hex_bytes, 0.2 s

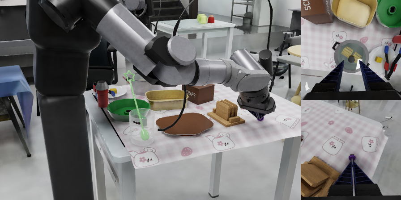R 388 471 1000, 38 72 58, 84 0 -55, 6. L -25 382 1346, 13 97 -22, -86 0 -50, 51. Camera 495, 0 37 93, 100 1 0

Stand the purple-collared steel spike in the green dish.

8128057F6800800800FFF80080080080080080083A
